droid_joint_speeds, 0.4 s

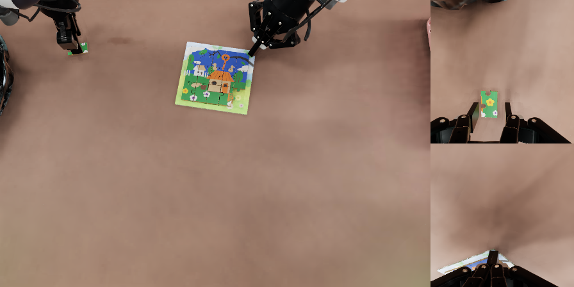R joints 12 47 19 -96 27 131 50, 501 -104 18, -35 44 -83, -69 -72 -10, 0. L joints -53 32 25 -118 -24 140 -112, 507 270 27, -8 1 -100, 98 19 -7, 39. Camera -4 -24 866, 33 0 -94, 3 -100 1

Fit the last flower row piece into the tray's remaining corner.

[0.00, 0.00, 0.00, 0.00, 0.00, 0.00, 0.00, 0.99, 0.01, 0.00, -0.01, 0.00, 0.00, 0.00, -0.01, 0.57]
